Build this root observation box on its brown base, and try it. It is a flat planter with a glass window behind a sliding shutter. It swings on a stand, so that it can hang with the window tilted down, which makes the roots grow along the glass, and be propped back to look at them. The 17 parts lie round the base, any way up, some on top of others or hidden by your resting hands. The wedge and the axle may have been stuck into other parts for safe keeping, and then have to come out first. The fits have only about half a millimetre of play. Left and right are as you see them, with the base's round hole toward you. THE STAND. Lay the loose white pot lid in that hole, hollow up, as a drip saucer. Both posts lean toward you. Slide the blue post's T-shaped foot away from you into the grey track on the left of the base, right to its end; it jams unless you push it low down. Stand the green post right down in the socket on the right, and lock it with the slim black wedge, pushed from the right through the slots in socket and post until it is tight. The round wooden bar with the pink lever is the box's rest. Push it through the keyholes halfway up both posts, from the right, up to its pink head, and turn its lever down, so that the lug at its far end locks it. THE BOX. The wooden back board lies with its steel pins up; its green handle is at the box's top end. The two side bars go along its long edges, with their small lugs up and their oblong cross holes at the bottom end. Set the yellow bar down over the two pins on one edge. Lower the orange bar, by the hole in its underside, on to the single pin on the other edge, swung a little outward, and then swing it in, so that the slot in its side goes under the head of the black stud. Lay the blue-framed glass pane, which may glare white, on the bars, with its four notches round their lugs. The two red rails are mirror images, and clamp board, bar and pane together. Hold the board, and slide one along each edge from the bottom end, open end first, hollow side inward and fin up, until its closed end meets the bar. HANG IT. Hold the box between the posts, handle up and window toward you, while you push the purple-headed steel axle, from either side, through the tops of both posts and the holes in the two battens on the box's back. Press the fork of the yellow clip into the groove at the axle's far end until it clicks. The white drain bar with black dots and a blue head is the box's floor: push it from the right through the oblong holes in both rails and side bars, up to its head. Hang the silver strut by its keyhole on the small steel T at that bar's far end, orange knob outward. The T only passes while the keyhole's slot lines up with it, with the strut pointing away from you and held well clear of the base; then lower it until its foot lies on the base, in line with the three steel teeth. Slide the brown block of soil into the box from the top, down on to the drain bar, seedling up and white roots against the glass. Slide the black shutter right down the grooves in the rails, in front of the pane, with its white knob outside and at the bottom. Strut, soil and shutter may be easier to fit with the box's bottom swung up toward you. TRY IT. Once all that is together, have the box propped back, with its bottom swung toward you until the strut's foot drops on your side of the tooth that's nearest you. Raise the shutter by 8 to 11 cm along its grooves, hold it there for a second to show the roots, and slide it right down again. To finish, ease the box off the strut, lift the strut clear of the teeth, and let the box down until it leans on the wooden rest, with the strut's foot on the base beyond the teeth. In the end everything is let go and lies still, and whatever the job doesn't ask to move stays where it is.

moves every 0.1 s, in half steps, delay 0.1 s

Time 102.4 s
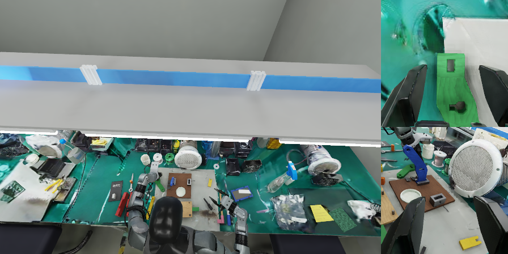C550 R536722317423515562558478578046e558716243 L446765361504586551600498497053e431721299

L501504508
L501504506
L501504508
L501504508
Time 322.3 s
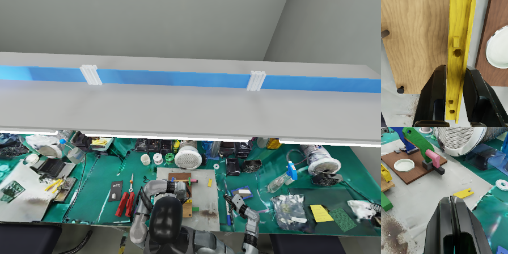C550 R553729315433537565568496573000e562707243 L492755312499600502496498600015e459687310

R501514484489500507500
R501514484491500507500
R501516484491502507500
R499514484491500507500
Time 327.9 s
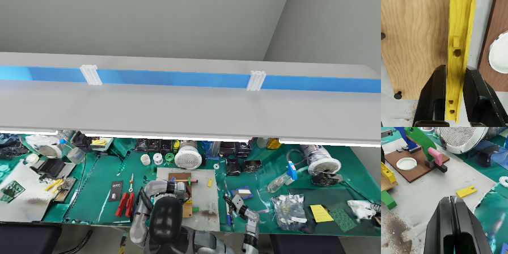C550 R553730314433537564568498573000e562707242 L492758312500600501495499600015e459689310

R501508490494500505500
R499508490494500503500
R499508490494500503500
R499510490494500503500 L500504500
R499510488494500505500 L500506500
R499510488494500505500 L500508500
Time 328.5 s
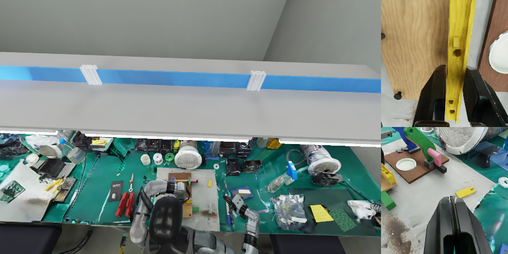C550 R553729314433537564568498573000e562707243 L492758312500600501495499600015e459689310

R501510490494500503500 L500508500
R501510490492502503500 L502508500
R501510490492502505500 L502506498
R499510488492500505500
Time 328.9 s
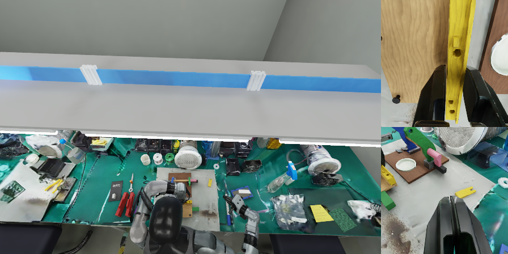C550 R553730314433537564568498573000e562707243 L492759312500600502496498600015e459690310

R499508490494500505500
R499508490494500503500
R501508490494502503500
R499508490494500505500
R501508490494500505500
R501508492494500505500
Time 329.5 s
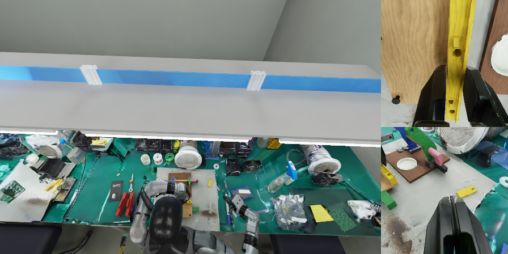C550 R553730314433537564568498573000e562707242 L492760312500600502496498600015e459690310

R501508490494502503500
R499508490494500503500
R499508490494500503500
R501508492494500505500
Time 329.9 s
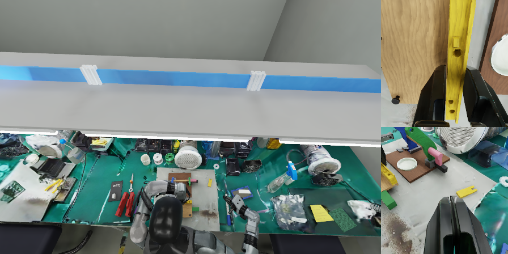C550 R553730314433537564568498573000e562707242 L492760312500600502496498600015e459690310

R501508492494502505500
R501508490494502503500
R499508490494500503500
R499508490494500505500
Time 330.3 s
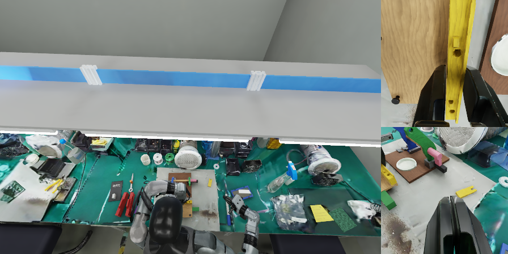C550 R553730314433537564568498573000e562707243 L492760312500600502496498600015e459690310

R501508490494500505500
R501508490494500505500
R499508492494500503500
R499508492494502503500
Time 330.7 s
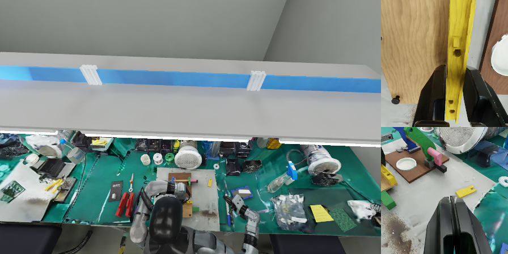C550 R554730314433537564568498573000e562707243 L492760312500600502496498600015e459690310

R499508490494500503500
R499508490494500505500
R501508490494500505500
R501508490494502505500
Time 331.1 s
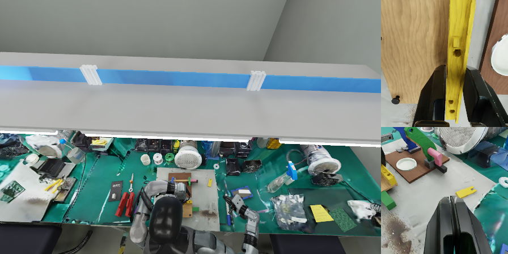C550 R553730314433537564568498573000e562707243 L492760312500600502496498600015e459690310

R501508490494502505500
R499508490494500505500 L500500500500500500522
R499508490494500505500 L500500500500500500522
R501508490494500505500 L500498502502500500517
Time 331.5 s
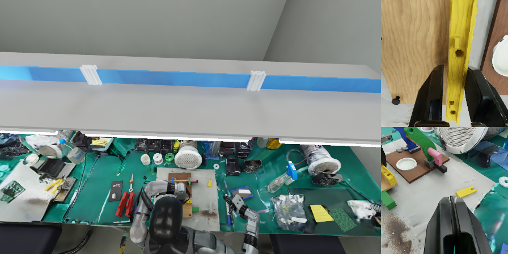C550 R553730314433537564568498573000e562707243 L492760312500600501496499600026e459691310

R501508490494502503500 L502494504
R501508490494502503500 L502496504
R499508490494500505500 L502494502
R501508492494500505500 L502494502
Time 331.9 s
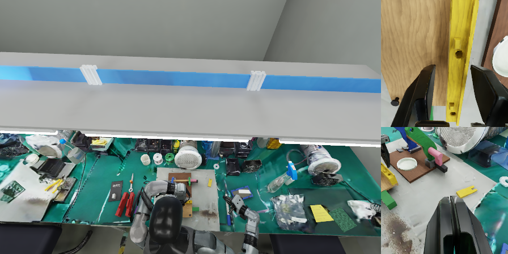C550 R553730314433537564568498573000e562707242 L492760312500600502496498600035e459691310

R501508492494500505500 L502494502
R499510490494500503500 L502496502
R499510490494500503500 L502494502
R499508490494500503500 L502496502
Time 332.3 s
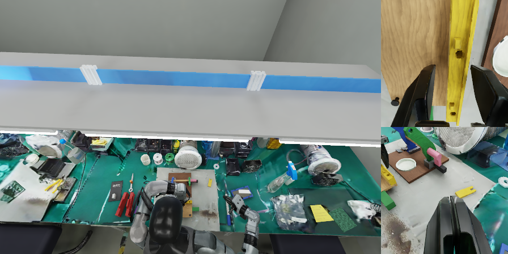C550 R554729314433537564568498573000e562707243 L492760312500600502496498600035e459691310

R499510490494500505500 L502496502
R499510488494500505500 L502496502
R499510490494500503500 L502496502
R499510490492502503500 L502496502
R499510488492502505500 L502496502
R501510488492500505500 L502496502
R501508490494500505500 L502496502
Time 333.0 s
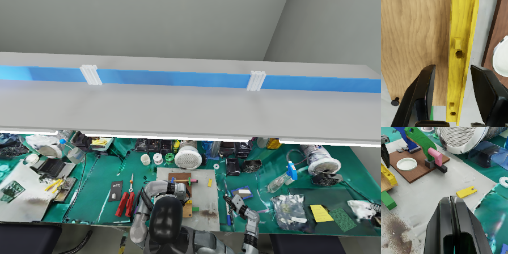C550 R553730314433537564568498573000e562707242 L492760312500600502496498600035e459691310

R501508490494502503500 L502496502
R499508490 L500496502
R499508490494500503500
R501508492494500505500
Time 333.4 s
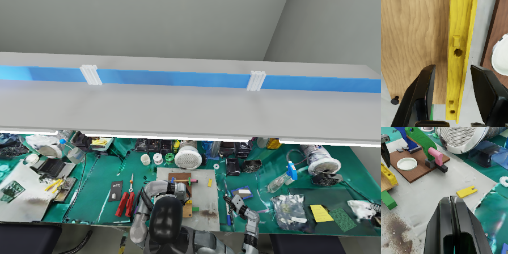C550 R553730314433537564568498573000e562707242 L492760312500600502496498600035e459691310

R501508492494500505500
R501508490494502505500
R501510490494500503500
R499510490494500503500
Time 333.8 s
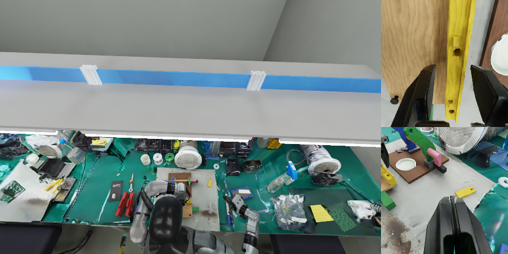C550 R553730314433537564568498573000e562707243 L492760312500600502496498600035e459691310

R499508490494500505500
R501510490494500505500
R501510490494500505500
R501510490494502503500 L500482500
R499510488494500503500 L500462500
R499510488494500503500 L500450498
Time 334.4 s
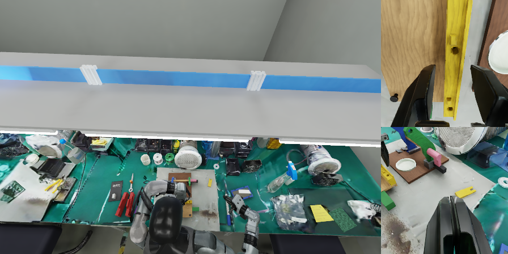C550 R554730314433537564568498573000e562707243 L492759313500600503495497600035e459690310

R499508490494500505500 L497450494
R501510490494502505500 L468456481491480491500
R501510490494502505500 L441460469484460483500
R501508490494502503500 L422484453485446487500
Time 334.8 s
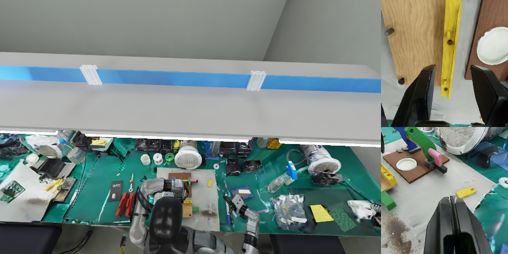C550 R553730314433537564568498573000e562707243 L488749313503600502487498599035e453683310

R501508490494500503500 L419508443488444497500
R499508490494500503500 L415530445490438505500
R501508490494500503500 L415540451493436507500
R501508490494502503500 L422544461495434508500
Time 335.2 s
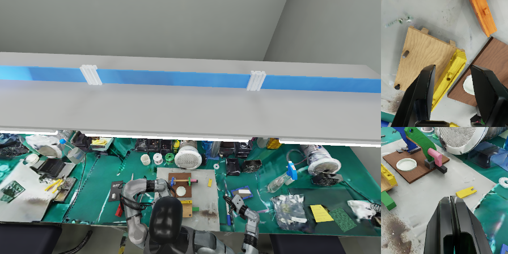C550 R553730314433537564568498573000e562707242 L475748308506600500456503590035e435681307

R501508490494500503500 L425544468497436510500
R501508490494500503500 L433536488499436508500
R501510492494500505500 L436530504499436506500
R501510492494502503500 L460518505496458504500
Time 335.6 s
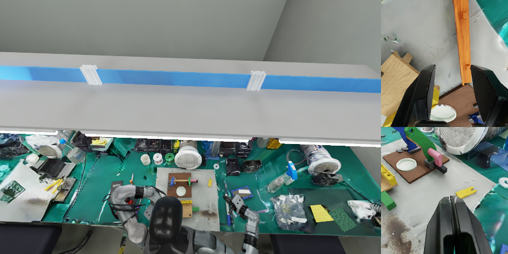C550 R553730314433537564568498573000e562707242 L460755304501600502421500561035e422685301

R501510490492502503500 L482512498496480502500
R499510488492500503500 L495508492496496502500e496512498
R501508490494500505500 L497506492
R501508490494500503500 L499504494
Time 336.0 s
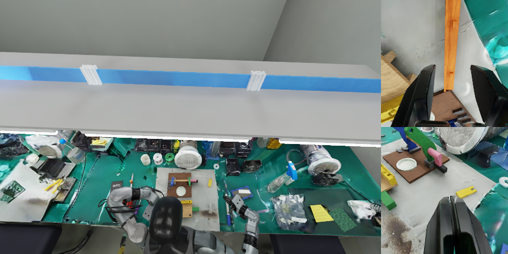C550 R553730314433537564568498573000e562707242 L457756305500600502414499551035e419686298

R501508490494500503500 L497504494
R499508490494500503500 L497504492
R499508490494500503500 L497506492
R499508490494500503500 L497506492
R501510490494500503500 L497506494
R501510490494500503500 L497506494
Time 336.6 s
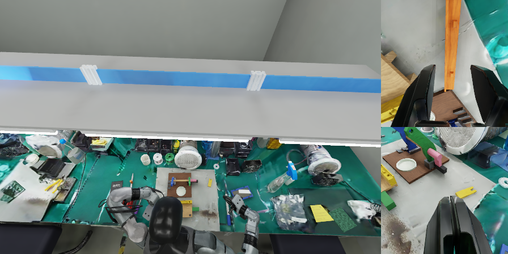C550 R553730314433537564568498573000e562707243 L457756305500600502414499551035e419686298

R501508492494502503500 L497506494
R501506492494502503500 L499506492
R499506492 L499506492
R499504494 L499504494
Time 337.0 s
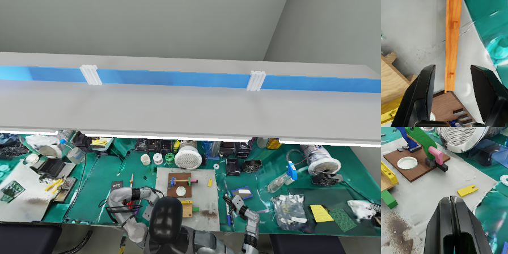C550 R553730313433538564568499573000e562707242 L457756304500600501414499551035e419687298

R502504496 L498502496
R502504496 L498502496
R502504496 L498504496
R502504496 L500504496
R501504494 L500502496
R502504496 L500502496
R502504496 L500504496
R501504494 L500504496
R501504494 L500502496
R502504496 L500512496
R502504496 L500518496
R502504496 L498524496
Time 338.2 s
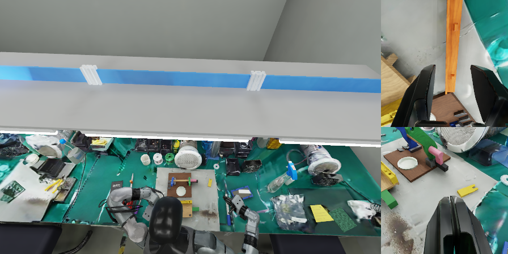C550 R553730313433538564568499573000e562707242 L457757304500600501414500551035e419687298

R499504494 L498522498
R499504494 L498522498
R500504496 L498520498
R500502496 L498518498
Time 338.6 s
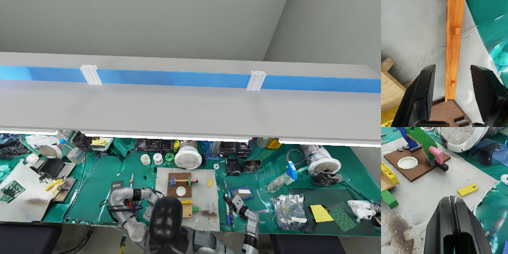C550 R553730313433538563569500573000e562707242 L456760304500600501414499551035e419689299

R500502496 L498516498
R500502496 L500516498
R500502496 L498516496
R502504496 L498514496
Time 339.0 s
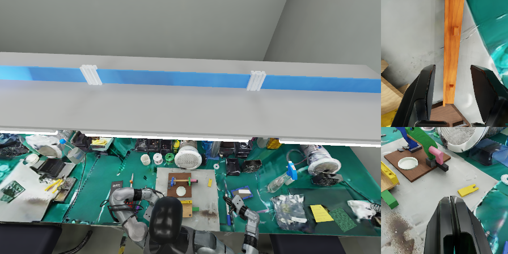C550 R553730313433538563569500573000e562707242 L456762305499600501413499550035e420690299

L498512496
L500512496
L500512496
L498512496
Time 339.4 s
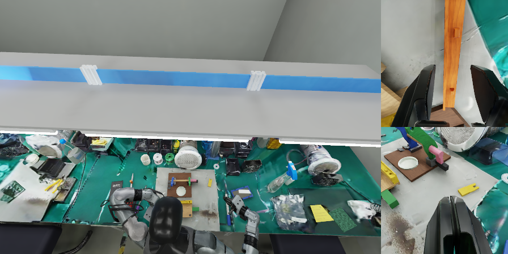C550 R553731313433538563569501573000e562707242 L456764305499600501413499550035e420691300

L498512496
L498512496
L498512496
L498512496
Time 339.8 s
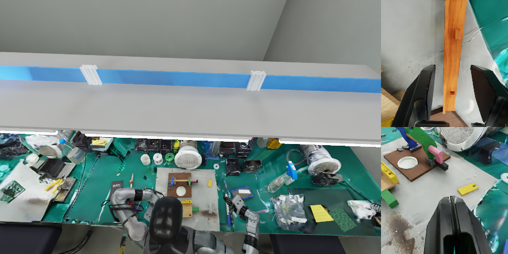C550 R554731313433538564569501572000e562707242 L456765305499600501413499550035e420692300

L497512494
L497512494
L498510496
L500508496
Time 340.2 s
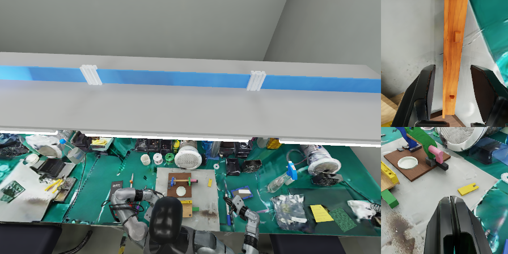C550 R554731313433538564569501572000e562707242 L456766305499600501413499550035e420693300

L499506494
L499504494
L497504494
L497504494
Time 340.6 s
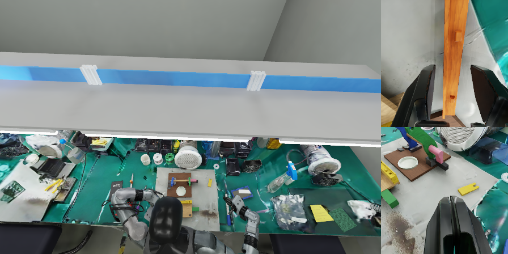C550 R554731313433538564569501572000e562707242 L456767305500600501413499550035e421693300

L497504494
L497504494
L497504494
L497504494
L497504494
L498504496
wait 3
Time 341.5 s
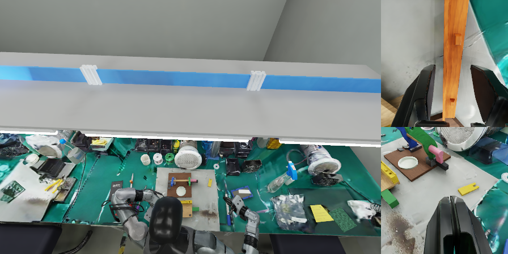C550 R554731313433538564569501572000e562707242 L456767305499600501413499550035e421693300

L500500498500498500464
L500500500500498500464
L500500498500500500478
L500500498500500500486
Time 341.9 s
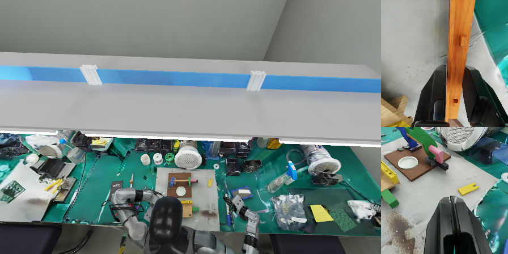C550 R554731313433538564569501572000e562707242 L456767304500600501413499550015e421693300

L500500498500500500486
L500500500500500500486
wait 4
L500480500
L500460500
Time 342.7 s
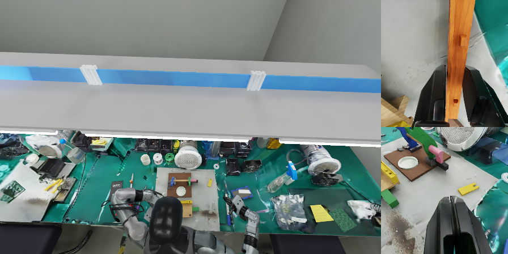C550 R554731313433538564569501572000e562707242 L456767304500600501413499550015e420693300

L502446496
L503444492
L515436489498524498490
L525428486498548498490
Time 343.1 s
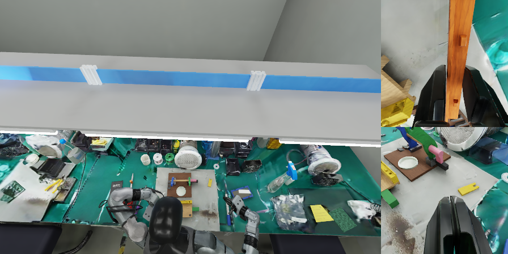C550 R554731313433538564569501572000e562707242 L456758305500600503414498550015e420688299

L546436478498564500490
L562448471496568502490
L579466465496566502490e576492548
L587474466498564500490e588500547
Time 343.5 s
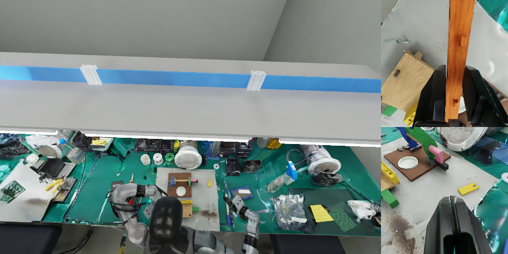C550 R554731313433538564569501572000e562707242 L465748302500600502439498579015e427682303

L596486468500562498490
L596492472500562498490
L588502478502560498490
L581508485502560498490
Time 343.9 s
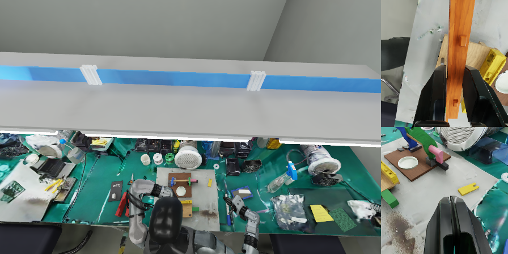C550 R554731313433538564569501572000e562707242 L481747294500600500476500597015e445684310

L562520493504562498490
L546532496502562498490
L524522504504540498490
L513506511506518497490
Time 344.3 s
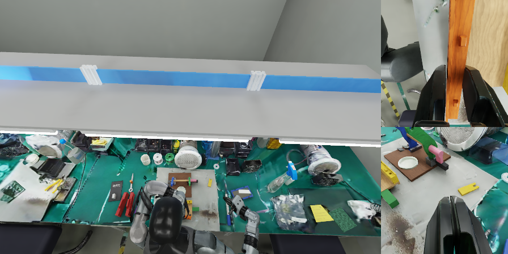C550 R554731313433538564569501572000e562707242 L491752291501600499513500599015e459689310

L505496508
L504496502
L502496502
L502496502
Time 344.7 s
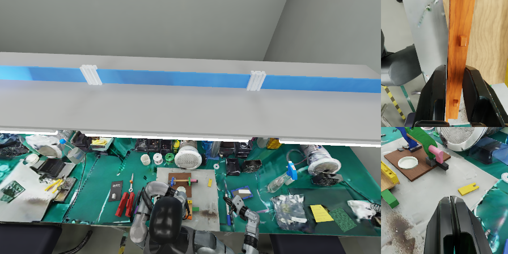C550 R554731313433538564569501572000e562707242 L492752292501600501518499598015e460691310

L504496502
L504496502
L502496500
L502496500
L504496500
L504496502
L504496502
L504500502
L504502502
L504504502
L504506500
L502506500
L502506500
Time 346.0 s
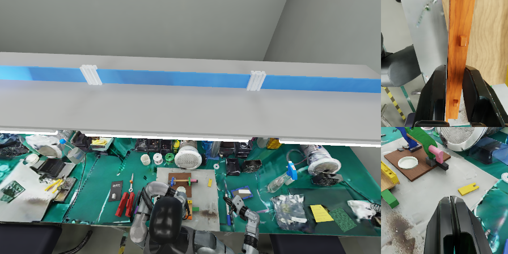C550 R554731313433538564569501572000e562707242 L492753292501600501518499598015e460692310

L502506502
L504506500e506494497
L504506500e506492497
L504504502
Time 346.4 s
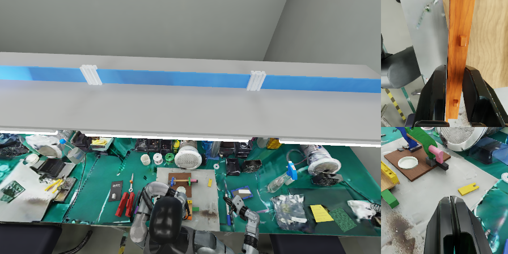C550 R554731313433538564569501572000e562707242 L492755292501600501518499598015e460692310

hold
hold
hold
hold
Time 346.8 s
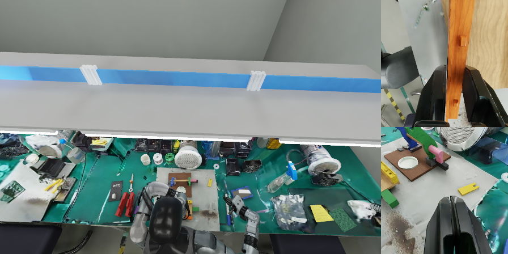C550 R554731313433538564569501572000e562707242 L492755292501600501518499598015e460692310

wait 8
L500502500
L500504500
L498506500
L498508500
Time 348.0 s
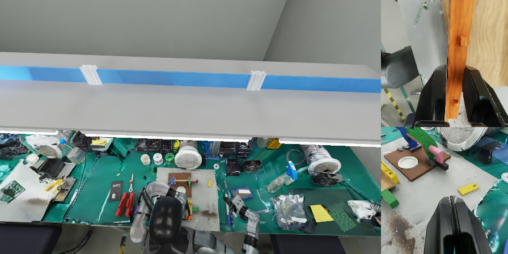C550 R554731313433538564569501572000e562707242 L493755292502600502518498598015e461692310

L498510498
L498510498
L498508498
L496510498
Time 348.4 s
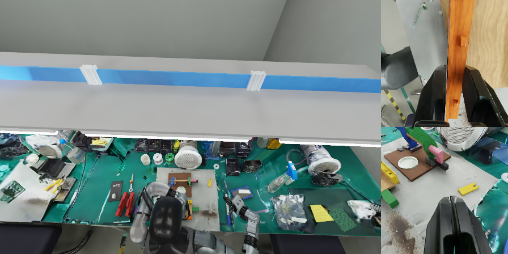C550 R554731313433538564569501572000e562707242 L493756292502600502519498598015e461692310

L496512498
L498510500
L498506500
L498504500
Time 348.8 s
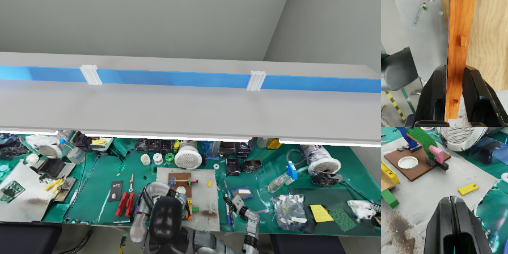C550 R554731313433538564569501572000e562707242 L493757292502600502519498598015e461693310

L498504498
L498504498
L498504498
L498504498
L496504498
L496504498
L496504498
L496504498
L496504498
hold
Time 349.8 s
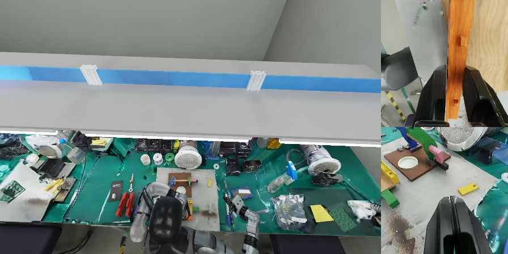C550 R554731313433538564569501572000e562707242 L493757292502600501518498598015e461693310

hold
hold
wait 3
L500504500
L500506500
